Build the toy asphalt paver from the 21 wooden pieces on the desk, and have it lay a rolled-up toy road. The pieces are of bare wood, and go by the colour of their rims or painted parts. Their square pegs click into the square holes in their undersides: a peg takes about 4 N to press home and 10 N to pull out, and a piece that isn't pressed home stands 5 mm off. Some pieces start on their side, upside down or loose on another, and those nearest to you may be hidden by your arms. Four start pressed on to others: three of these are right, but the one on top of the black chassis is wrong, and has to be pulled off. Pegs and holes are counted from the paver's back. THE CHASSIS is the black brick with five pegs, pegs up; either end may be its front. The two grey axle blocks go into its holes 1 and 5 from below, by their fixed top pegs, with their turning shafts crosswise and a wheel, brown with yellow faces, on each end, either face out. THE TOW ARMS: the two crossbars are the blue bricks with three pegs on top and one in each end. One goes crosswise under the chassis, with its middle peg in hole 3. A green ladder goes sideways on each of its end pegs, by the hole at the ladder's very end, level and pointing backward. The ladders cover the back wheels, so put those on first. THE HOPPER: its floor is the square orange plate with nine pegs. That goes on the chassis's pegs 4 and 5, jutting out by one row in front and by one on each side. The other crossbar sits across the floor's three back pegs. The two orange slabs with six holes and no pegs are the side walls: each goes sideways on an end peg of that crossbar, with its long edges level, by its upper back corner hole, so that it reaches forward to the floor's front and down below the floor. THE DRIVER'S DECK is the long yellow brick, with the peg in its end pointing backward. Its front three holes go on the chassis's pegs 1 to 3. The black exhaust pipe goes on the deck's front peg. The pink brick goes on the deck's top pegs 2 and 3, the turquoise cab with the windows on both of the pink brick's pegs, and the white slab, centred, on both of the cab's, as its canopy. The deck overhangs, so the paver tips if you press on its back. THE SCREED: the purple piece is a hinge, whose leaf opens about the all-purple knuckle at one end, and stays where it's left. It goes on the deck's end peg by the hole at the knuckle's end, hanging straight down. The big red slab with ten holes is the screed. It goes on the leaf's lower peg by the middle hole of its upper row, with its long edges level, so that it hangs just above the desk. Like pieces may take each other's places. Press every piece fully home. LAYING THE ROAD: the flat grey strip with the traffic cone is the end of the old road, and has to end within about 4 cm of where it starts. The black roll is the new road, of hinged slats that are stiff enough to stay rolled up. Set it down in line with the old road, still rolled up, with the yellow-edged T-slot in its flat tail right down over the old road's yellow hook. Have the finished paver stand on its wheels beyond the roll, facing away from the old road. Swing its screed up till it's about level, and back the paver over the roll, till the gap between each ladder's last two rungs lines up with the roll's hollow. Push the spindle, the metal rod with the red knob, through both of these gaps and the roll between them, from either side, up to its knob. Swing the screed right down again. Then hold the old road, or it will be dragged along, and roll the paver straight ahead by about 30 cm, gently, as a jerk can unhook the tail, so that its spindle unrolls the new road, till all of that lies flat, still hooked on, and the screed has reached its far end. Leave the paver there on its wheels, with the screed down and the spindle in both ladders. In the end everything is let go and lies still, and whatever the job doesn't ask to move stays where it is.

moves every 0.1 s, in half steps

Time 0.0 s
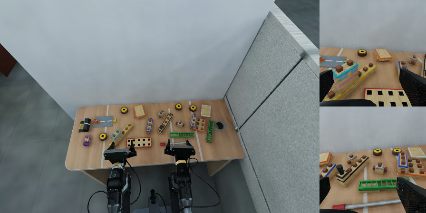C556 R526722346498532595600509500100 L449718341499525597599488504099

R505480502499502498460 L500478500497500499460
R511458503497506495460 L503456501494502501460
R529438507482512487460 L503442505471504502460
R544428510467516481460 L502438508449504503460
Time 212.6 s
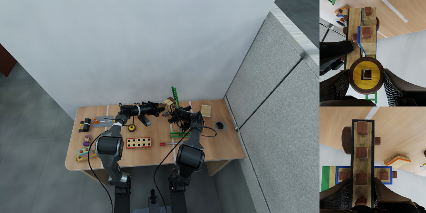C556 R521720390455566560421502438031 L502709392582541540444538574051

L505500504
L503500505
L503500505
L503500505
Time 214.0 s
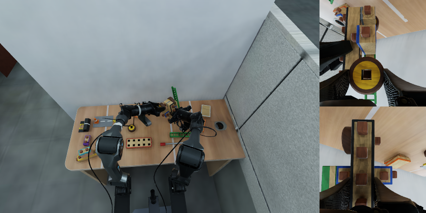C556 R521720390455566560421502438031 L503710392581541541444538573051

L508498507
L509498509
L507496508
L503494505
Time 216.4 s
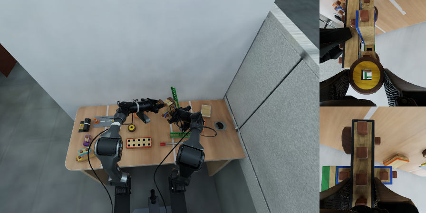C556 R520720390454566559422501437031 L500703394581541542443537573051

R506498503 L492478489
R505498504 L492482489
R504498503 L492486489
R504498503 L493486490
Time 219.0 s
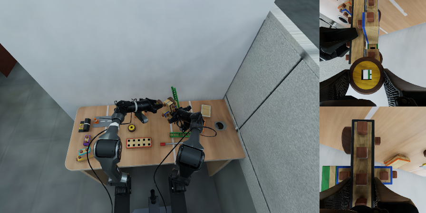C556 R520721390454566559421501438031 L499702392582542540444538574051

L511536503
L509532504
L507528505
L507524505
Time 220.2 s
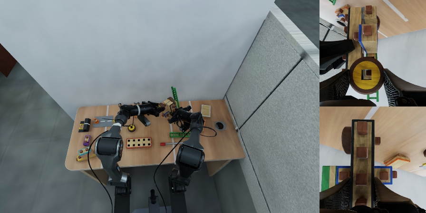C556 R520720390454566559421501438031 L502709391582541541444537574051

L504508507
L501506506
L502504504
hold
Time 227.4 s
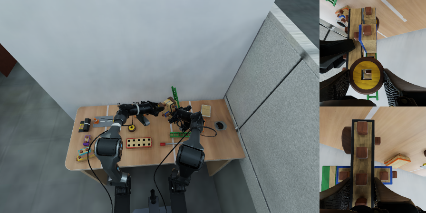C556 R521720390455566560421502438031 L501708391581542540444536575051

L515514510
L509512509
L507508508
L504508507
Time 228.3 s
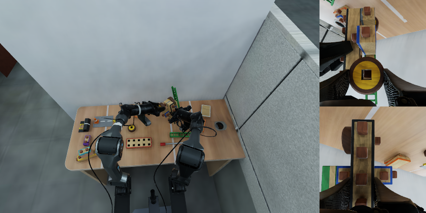C556 R521720390455566560421502438031 L502709392581542541444537574051

hold
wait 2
L500500500503500501490
L502500499
L505500502
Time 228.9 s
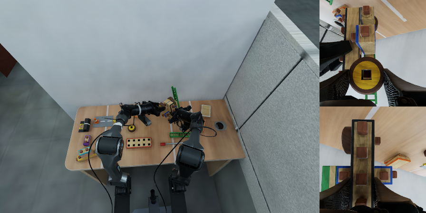C556 R521720390455566560421502438031 L502709393581542541443536574051

L507500505
L508500507
L509498509
L507494508
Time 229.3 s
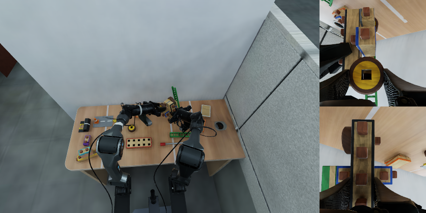C556 R521720390455566560421502439031 L504710393581543541443536574051

L504490507
L503490505
L503490505
L502492504
L502492504
L502492504
L502492504
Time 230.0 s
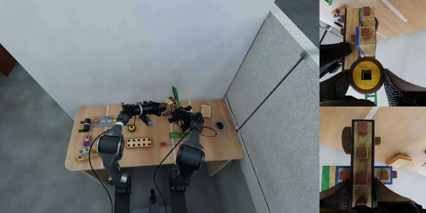C556 R521720390455566560420501439031 L504710393581543541443536574051

L501494502
L501494502
L499496503
L499496503
hold
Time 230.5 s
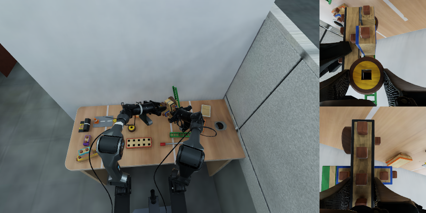C556 R521720390455566561420501440031 L504710393581543541443536574051

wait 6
L492500493
L483500486
L477482487
L475466488
L481470490
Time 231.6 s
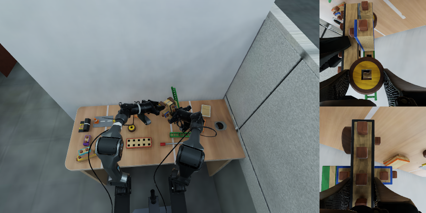C556 R520720390454566559422502437031 L501707394580542542443535574051

R504500503 L486470492
R506498506 L491474491
R506498506500506500490 L491476491
R506498506 L490480490
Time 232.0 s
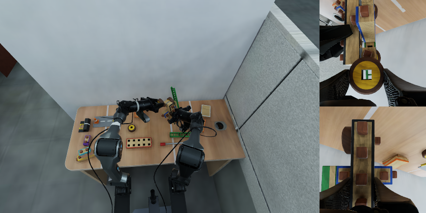C556 R520720389454566559422502437031 L500702394581541543443535574051

R507498505 L492486489496504500490
R507498505 L492490489496504500490
R506498503 L492490489
R506498503 L493492490
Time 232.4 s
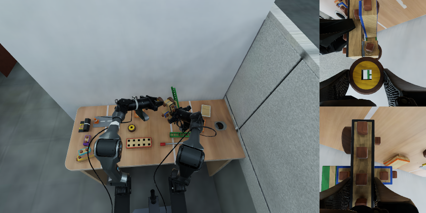C556 R520721390455567559421501438031 L499698395581540542444536574051

R504498503 L493494490
L494498489
L494504489
L495506487
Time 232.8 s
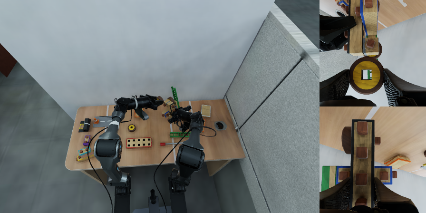C556 R521721390455567559421502438031 L499696395581540542444536574051

L494508489
L496508489
L496508489
L497508490
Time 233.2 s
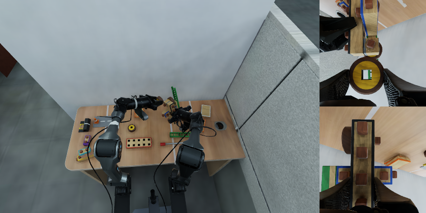C556 R521721390455567559421502438031 L499696394581541541444536575051

L498508492
L497508495
L498506496
L499504498
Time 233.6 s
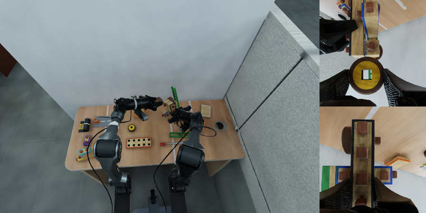C556 R521721390455567559421502438031 L498697393581541541444536575051

hold
hold
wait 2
L504514498
L507528496
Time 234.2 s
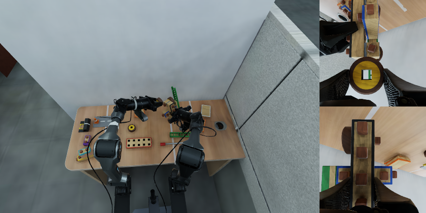C556 R521721390455567559421502438031 L498698393582542540444537574051

L510540497
L510540501
L511536503
L509534504
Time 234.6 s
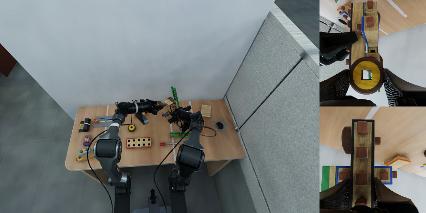C556 R521721390455567559421502438031 L499704391582542540445536575051

L507530505
L508526507502498499490
L509524509
L513522511
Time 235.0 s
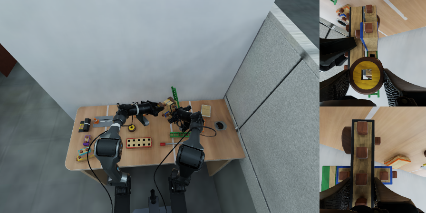C556 R521720390455567560421502438031 L500707391582541540445536575051

L514522513
L513520511
L509516509
L507512508
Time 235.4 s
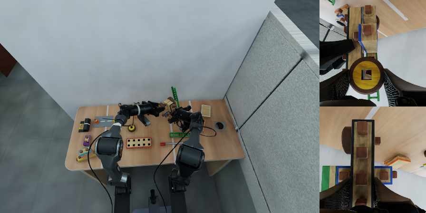C556 R521720390455567560421502438031 L502708392582541540445536575051

L504510507
L504510507
L504508507
L504508507
L501506506
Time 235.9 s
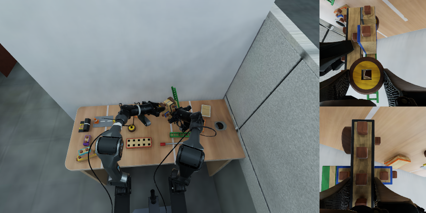C556 R521720390455566560421502438031 L502709392582541541444536575051

L500504504
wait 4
L502498499
hold
L504498503
L507498505
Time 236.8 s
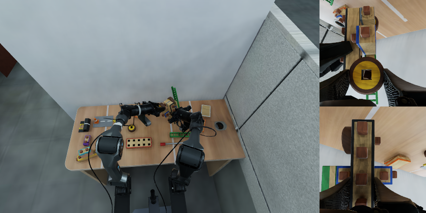C556 R521720390455567560421502438031 L503710392581541541444536575051

L508498507
L509496509
L507494508
L504494507
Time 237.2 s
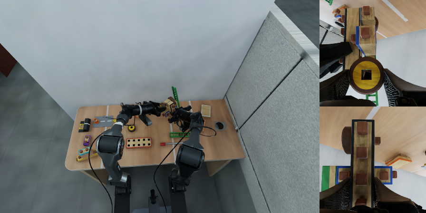C556 R521720390456566560421502439031 L504710393581542541444536575051

L502494504
R496502497 L502494504
R496502497 L502494504
R498502496 L502494504
L502494504
L502496504
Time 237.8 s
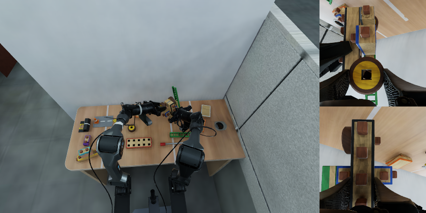C556 R521720390456566560420502440031 L504710393581542541444536575051

R496502497
R496502497
R496500497
R496500497
R496500497
R496500497
R496500497
R496500497
R496500497
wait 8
L492500493
L482500487
L475484491
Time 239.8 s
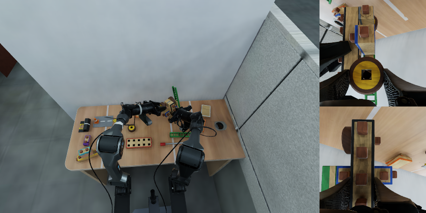C556 R521720390456566560420502439031 L504710394581541541444536575051

L471470493
R503502501 L475470495
R509504504 L478462501
R509504504 L482464501
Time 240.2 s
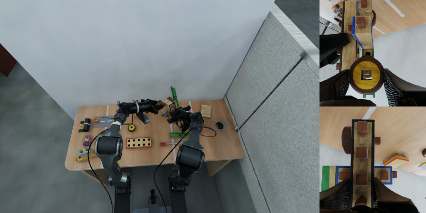C556 R520720390454566559422501437031 L500706395581541542443537574051

R509502504 L485470497
R509502504 L486474496
R507502505 L487480493
R507500505 L486484492
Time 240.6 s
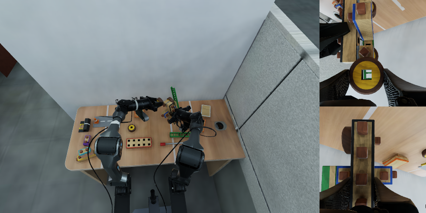C556 R520720389454566559422501437031 L499701396582540542444537574051

R507500505 L486488492
R507500505 L486488492
R505500504 L487488493
L488494491
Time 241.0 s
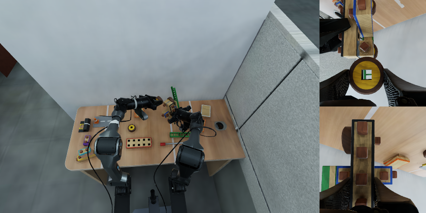C556 R520720390455567559422502438031 L498698396582540542444537574051

L490498490
L492504489
L493504488
L493504488
L493504488
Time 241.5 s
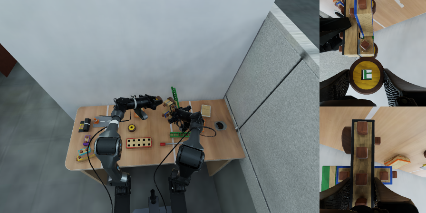C556 R520721390455567559421502438031 L498698396582540542444536575051

L493504490
L496506493
L498506496
L501506497
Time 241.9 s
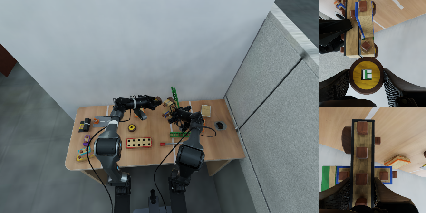C556 R520721390455567559421502438031 L497698395582541541444536575051

hold
hold
hold
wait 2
R523490497502502499490 L481500485
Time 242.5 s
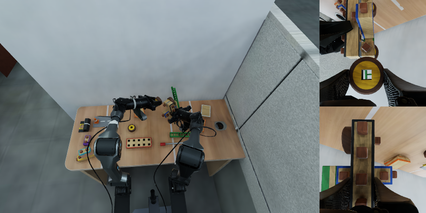C556 R521721390455567560421502438031 L497699395582541541444537575051

R548482492503506496490 L461502471
R592466484504510491490 L457526462505518527490
R621454475505510488490 L464550463511538553490
R638446468506512485490 L475572470517554577490
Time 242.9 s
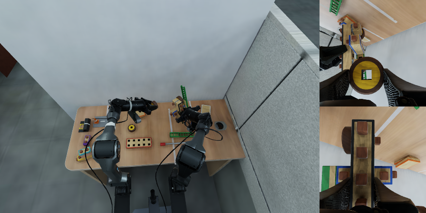C556 R533717389460567563417504444031 L491701390580549536446530579051

R640444465508510485490 L484580479518562588490
R615454469506508485490 L491588487518566592490
R590464474503504489490 L492588489518566592490
R548484483501500493490 L490588490518566592490
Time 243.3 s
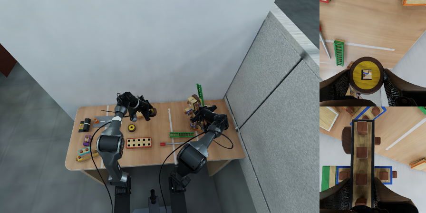C556 R555708385471566569414513451031 L489715386552584515475498597051

R518496488 L487586493518564592490
R502502492 L486582496520566591490
R499502494 L485580497521566593490
R502502495 L487578500521566593490
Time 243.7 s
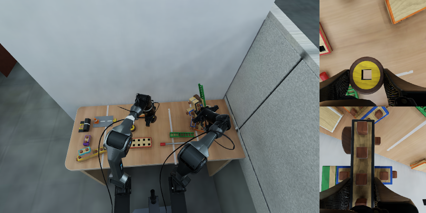C556 R556708384471566569414513451031 L488728383510599511517487598051

R502502495 L488576502521566593490
R500502496 L488578502521564593490
L489578504522564591490
L495576507518546563490
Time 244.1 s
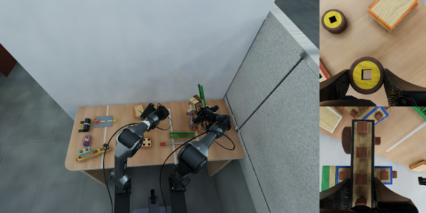C556 R557708384470567568415513450031 L486739381470593522551496586051

L500576512513530536490
L504550511508514514490
L505528509503506505490
L507510508
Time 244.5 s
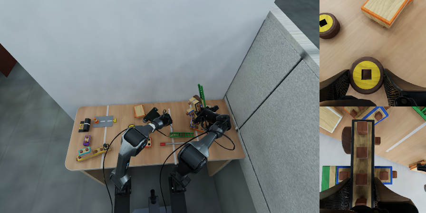C556 R557708384470567568415513449031 L485748382460586530561501580051

L508506507
L508506507
L508504507
L508502507
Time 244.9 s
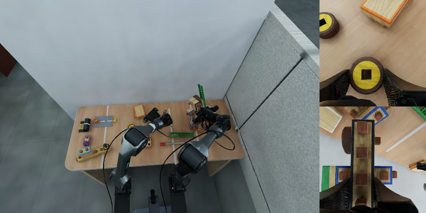C556 R557708384470567568415513449031 L485748382459586530561502579051

L507500505
L505500504
L502498504
hold
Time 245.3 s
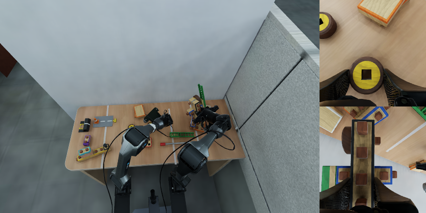C556 R557708384470567568415513449031 L486748382460586531562501578051

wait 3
L500506500
L500510500
L500514500
L499514498
L499516498
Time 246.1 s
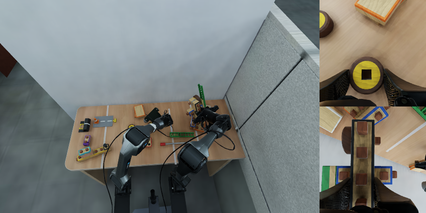C556 R557708384470567568415513449031 L486750383460586532562500578051

L496516497
L495518496
L494518494
L493518492
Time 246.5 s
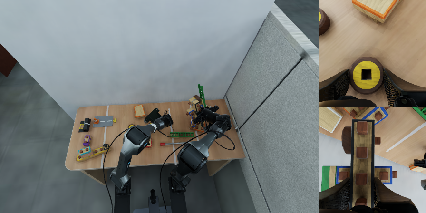C556 R557708384470567568415513449031 L487751384461586532562499578051

L493520492
L493516492
L500500500500500500490
hold
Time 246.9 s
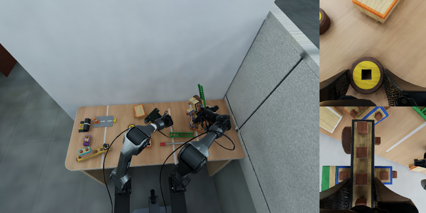C556 R557708384470567568415513449031 L487751384460586532562499578051

hold
hold
L500502500500500500538
L500502500500500500538
L500502500500500500532
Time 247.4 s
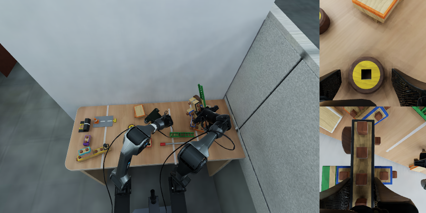C556 R557708384470567568415513449031 L487752384460586532562499578076

L500500500500500500511
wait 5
L509480491
L518458483
L518444483489500483500
